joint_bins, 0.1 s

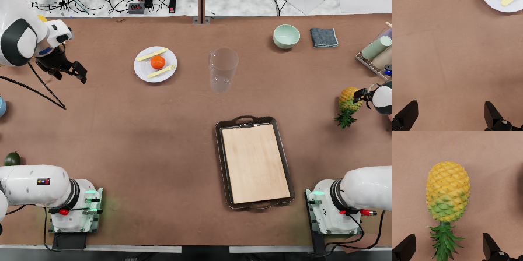R joints 2 -19 -30 -164 -18 156 9, 363 -680 146, 16 -6 -99, -33 -94 1, 89. L joints 2 -31 -10 -144 -5 113 5, 379 471 317, 0 0 -100, -16 -99 0, 89. Camera -89 14 1026, 36 2 -93, 0 -100 -2

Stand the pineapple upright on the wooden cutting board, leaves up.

131 135 128 128 131 135 132 255 128 128 128 128 128 128 128 254
